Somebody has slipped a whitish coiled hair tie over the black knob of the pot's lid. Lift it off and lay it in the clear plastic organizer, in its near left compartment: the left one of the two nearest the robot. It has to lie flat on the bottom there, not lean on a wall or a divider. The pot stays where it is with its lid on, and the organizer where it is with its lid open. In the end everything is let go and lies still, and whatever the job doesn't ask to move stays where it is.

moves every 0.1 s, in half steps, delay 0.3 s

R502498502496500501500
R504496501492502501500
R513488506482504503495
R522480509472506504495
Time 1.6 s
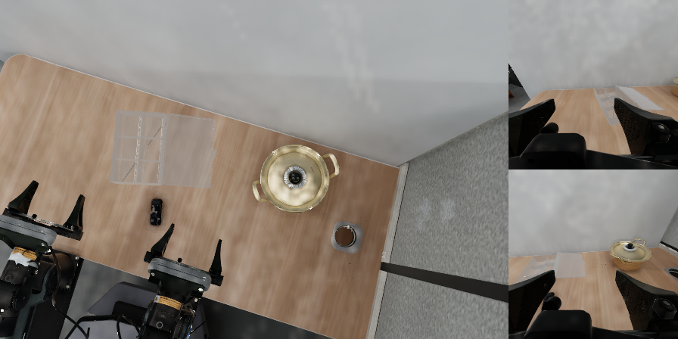C582 R469745252528532590594508468100 L394744276527520594596504472100

R533474517464510505494
R540472522458510506500
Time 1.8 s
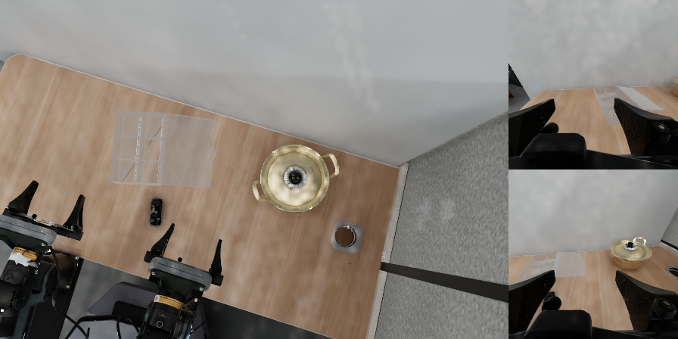C582 R469745253528535590594509467099 L394744276527520594596504472100

R551474531455510509495
R556476536455510509500
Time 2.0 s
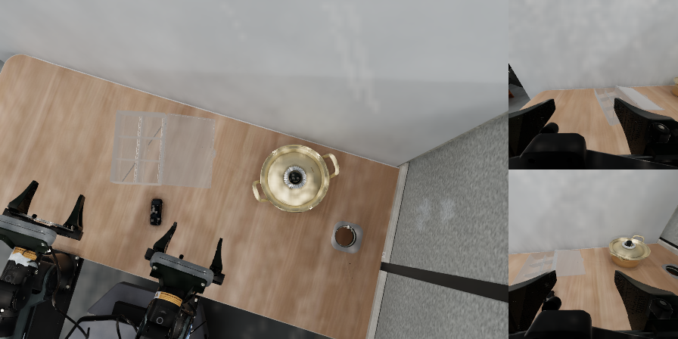C582 R470744253529542586593508465095 L394744276527520594596504472100

R563480545457508510495
R566484549460508514500
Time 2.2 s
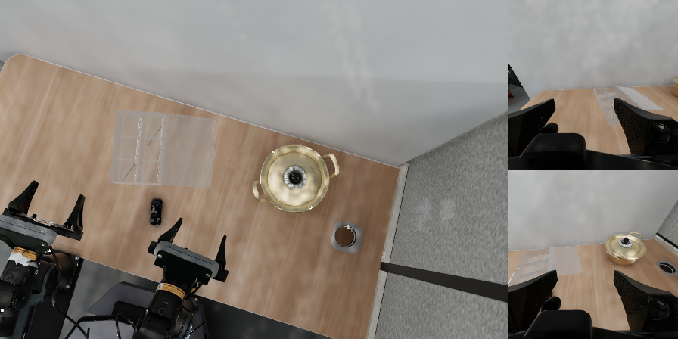C582 R474741255530553579592505461092 L394744276527520594596504472100

R556490538469506509500
R558494538473506508500
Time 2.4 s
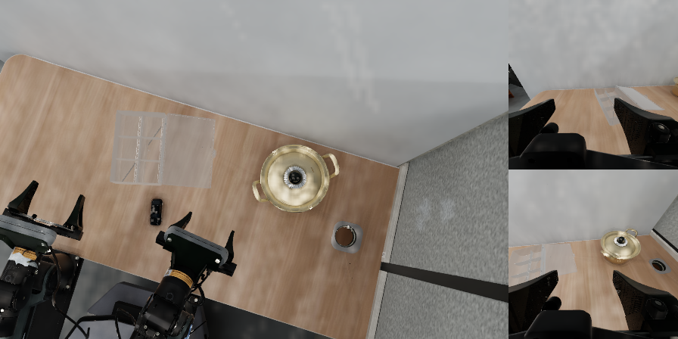C582 R478739259531563571591503458090 L394744276527520594596504472100

R563498541473506510500
R569498542471506510500
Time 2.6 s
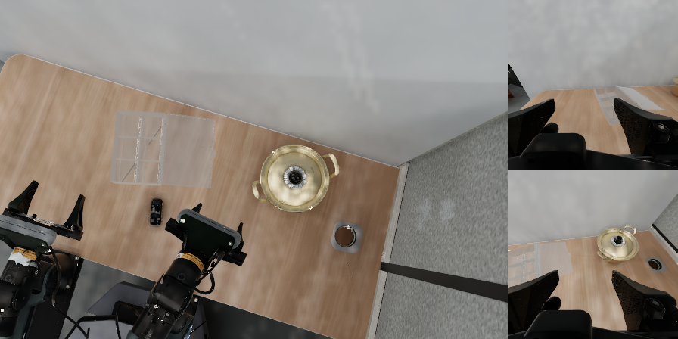C582 R483737263530571563590501456087 L394744276527520594596504472100

R573504542473504508494
R577510541475504508494
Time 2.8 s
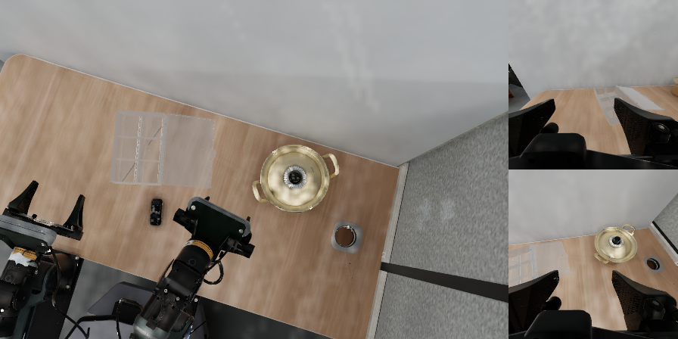C582 R487737266529577558589501454087 L394744276527520594596504472100

R581512541475504508500
R557510528483502507500
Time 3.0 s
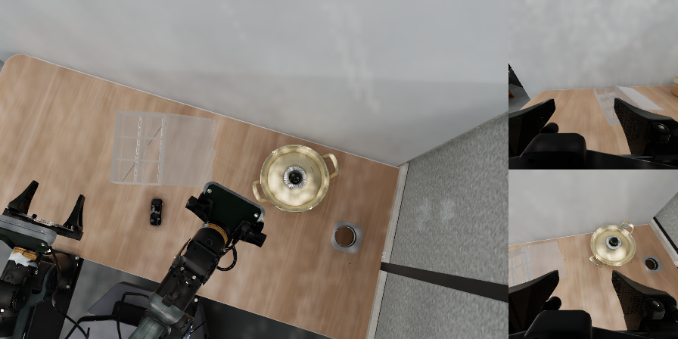C582 R493738270526582551588501452086 L394744276527520594596504472100

R558514524485502506500
R564520525483502507500
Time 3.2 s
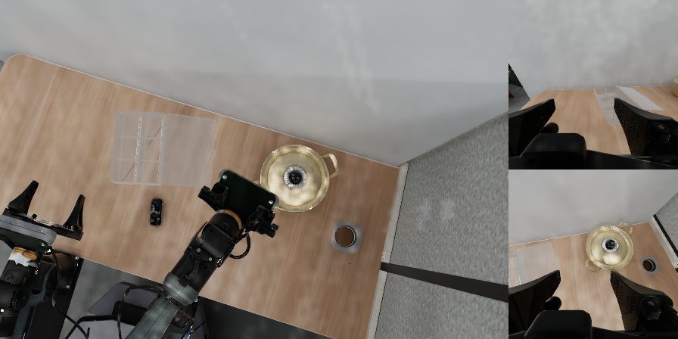C582 R499738274525586545587501451082 L394744276527520594596504472100

R577524531481504509500
R556518520487502506500
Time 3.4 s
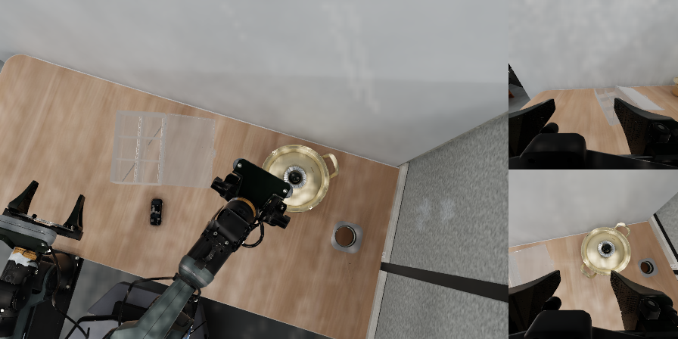C582 R504739277523589540587500450082 L394744276527520594596504472100

R551524517487502506494
R547528515487502506494
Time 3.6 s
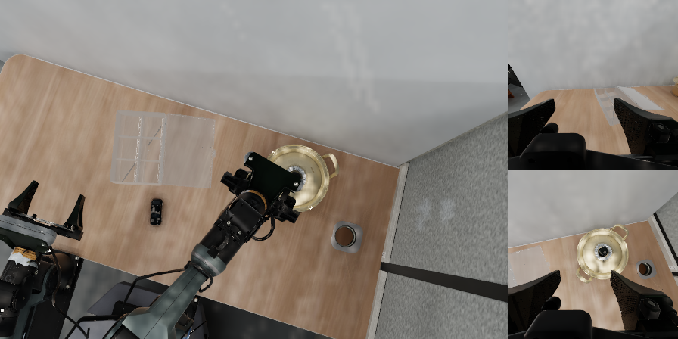C582 R509741279521591536586500449082 L394744276527520594596504472100

R549530517487502506500
R544528512487502506500
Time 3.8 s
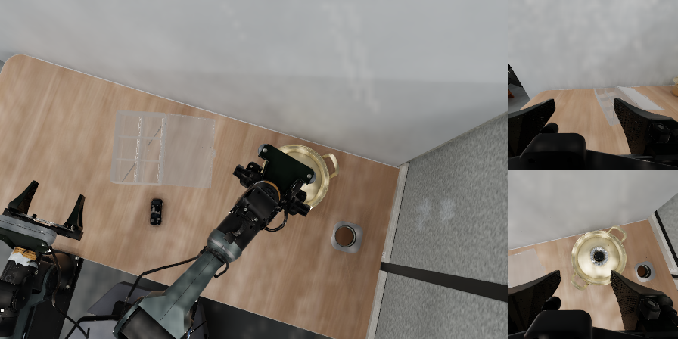C582 R513743281520592533586500448081 L394744276527520594596504472100

R534526509488500504500
R525522506490500503500
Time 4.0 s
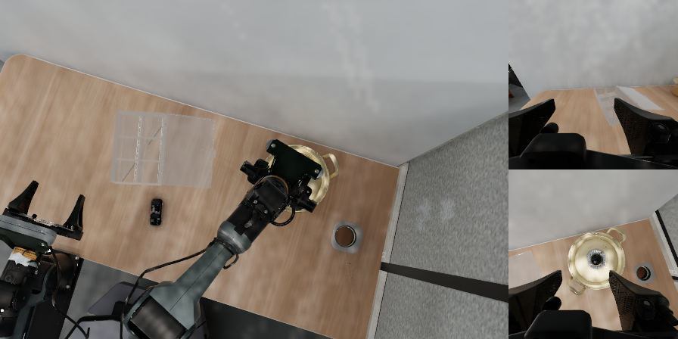C582 R516744283518593531585501448077 L394744276527520594596504472100

R519520505492500503500
R517518504492500501500
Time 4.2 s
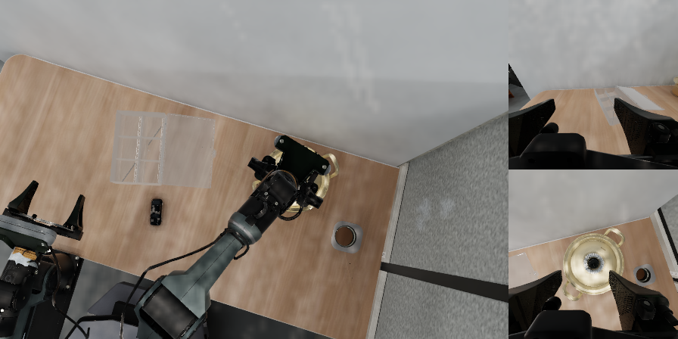C582 R520747285516595527585501447077 L394744276527520594596504472100

R516516502492500501500
R514514502494500501500
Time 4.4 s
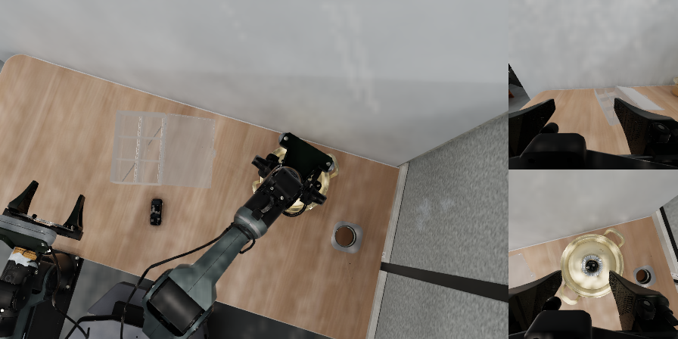C582 R521749286515596525585501447077 L394744276527520594596504472100

R508514503494500501493
R507514503494500503493
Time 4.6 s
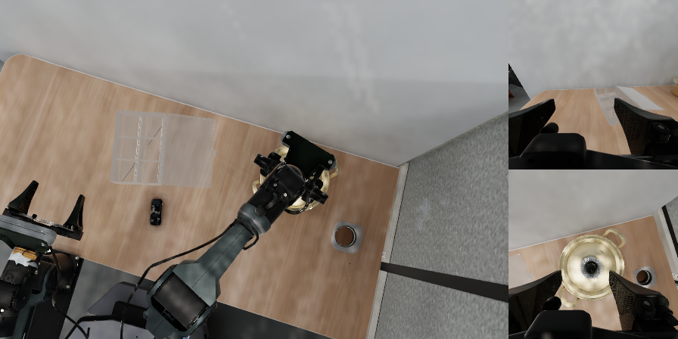C582 R522750286515596524585501447077 L394744276527520594596504472100

R504510501
R504508499
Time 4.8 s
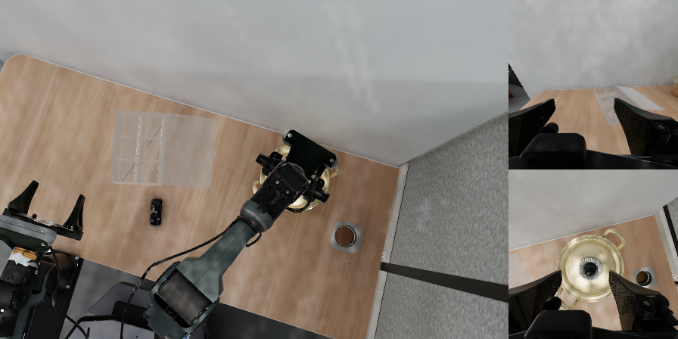C582 R523751287514596523585500447075 L394744276527520594596504472100

R502504500
hold
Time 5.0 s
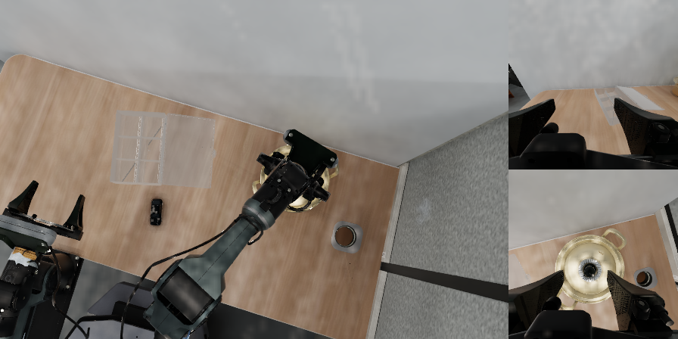C582 R523752287513597522585500447071 L394744276527520594596504472100

hold
R504502499
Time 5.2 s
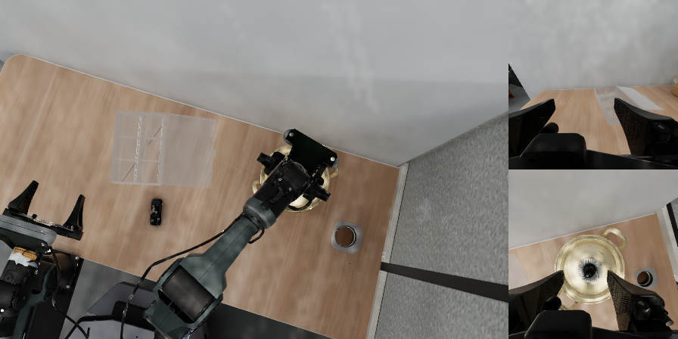C582 R523753287513597521585500447071 L394744276527520594596504472100

hold
hold
hold
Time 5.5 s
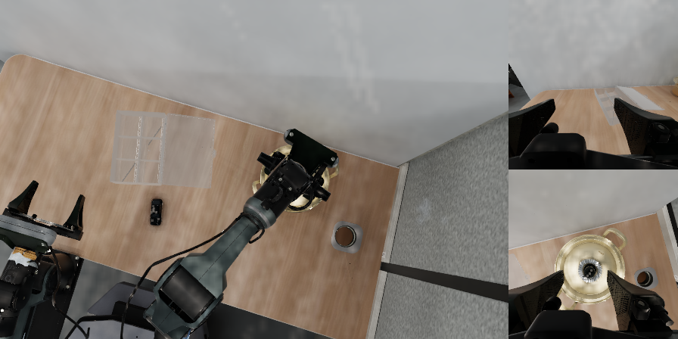C582 R523753287513597521585500447071 L394744276527520594596504472100

hold
hold
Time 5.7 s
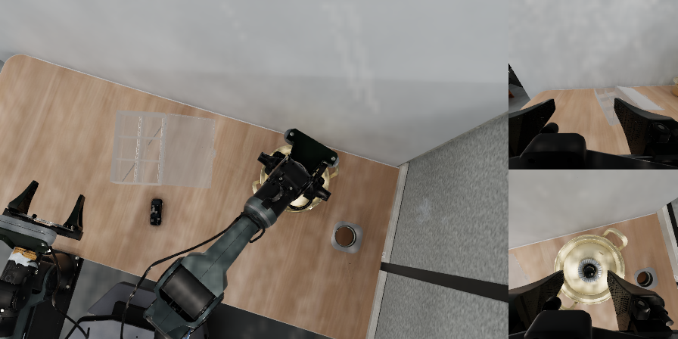C582 R523753287513597521585500447071 L394744276527520594596504472100

R502506500
R504512501
R505524503
R507532503
R508532503
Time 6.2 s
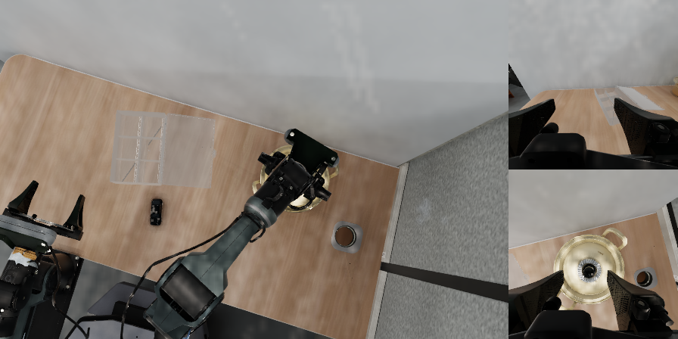C582 R524753287513597520585500447071 L394744276527520594596504472100

R506532501502500498495
R506526501502500498495
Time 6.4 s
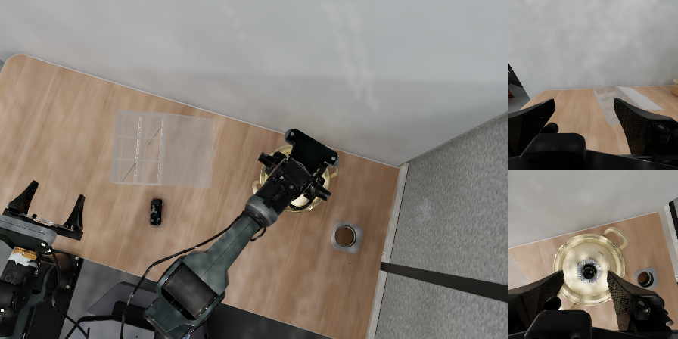C582 R524755287513597520585500447071 L394744276527520594596504472100

R504524501
R504522499
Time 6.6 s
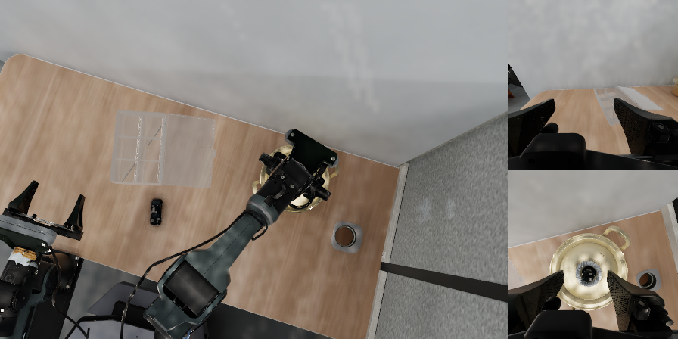C582 R524757287513597520585500447070 L394744276527520594596504472100

R504520499
R504518499
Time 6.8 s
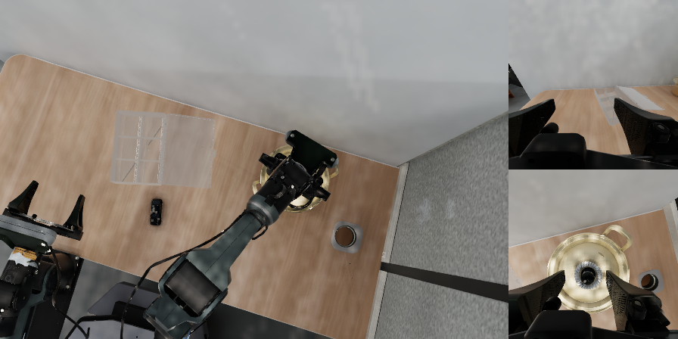C582 R524759287513597520585500447067 L394744276527520594596504472100

R504518499
R504514499502500500495
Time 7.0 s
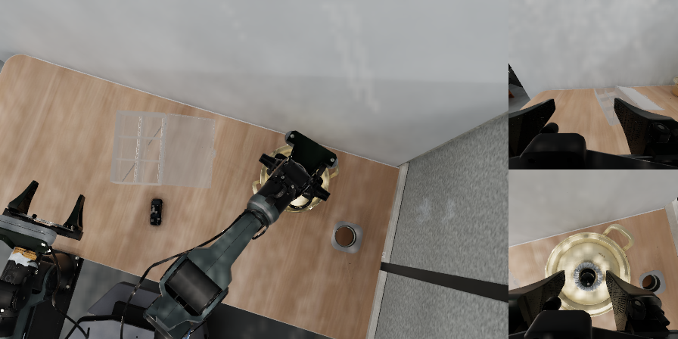C582 R524760287513597520585500447066 L394744276527520594596504472100

R504510497502500500495
R504506497502500500495
